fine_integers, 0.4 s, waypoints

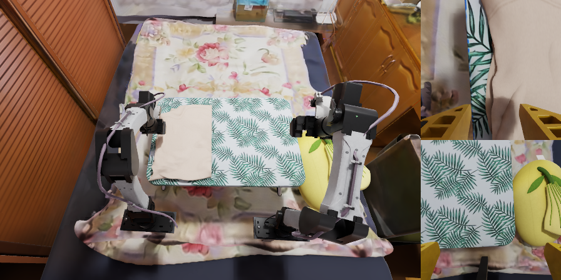R 268 -302 584, 46 -1 -89, 0 -100 1, 94. L 384 287 341, 27 1 -96, 4 -100 0, 43. Camera -140 8 1198, 50 3 -87, 6 -100 0
26786,-30199,58438,30401,43,7385,9400,38424,28750,34091,-31053,-581,-4294,4300

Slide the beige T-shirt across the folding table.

26788,-30199,58442,30400,43,7388,9400,38955,28719,30419,-31174,-601,-4046,3790
